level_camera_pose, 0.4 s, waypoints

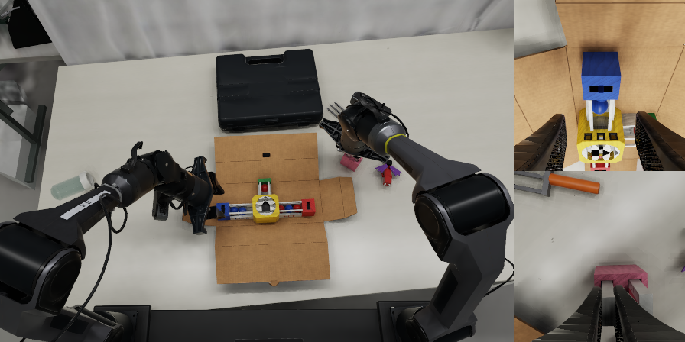R 210 795 396, 16 97 20, 81 -1 -59, 8. L -100 784 258, 42 91 2, -6 1 100, 48. Camera 868, -2 92 39, 100 2 0
R552699349516597520581499441008 L475696315542591502494501600048

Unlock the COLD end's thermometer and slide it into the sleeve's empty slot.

R552699349514597520582500442023 L475696314542591502494501600048
